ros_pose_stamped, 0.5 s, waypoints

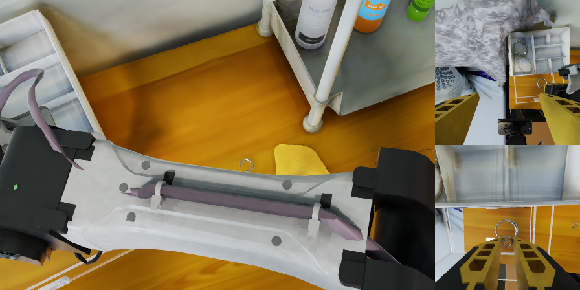R 271 89 138, 29 5 -95, 6 -100 -3, 16. L 282 268 310, 47 -2 -88, -1 -100 2, 94. Camera 68 1 743, 32 -14 -94, -39 -92 0
right_pose: {position: {x: 0.2714, y: 0.0890, z: 0.1377}, orientation: {x: -0.988, y: -0.028, z: -0.150, w: 0.022}}
right_gripper: {position: 0.0164}
left_pose: {position: {x: 0.2821, y: 0.2680, z: 0.3098}, orientation: {x: 0.970, y: -0.001, z: 0.244, w: 0.012}}
left_gripper: {position: 0.0937}

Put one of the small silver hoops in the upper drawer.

right_pose: {position: {x: 0.2687, y: 0.0851, z: 0.1046}, orientation: {x: -0.990, y: -0.031, z: -0.139, w: -0.004}}
right_gripper: {position: 0.0108}
left_pose: {position: {x: 0.2821, y: 0.2679, z: 0.3100}, orientation: {x: 0.970, y: -0.001, z: 0.245, w: 0.012}}
left_gripper: {position: 0.0940}
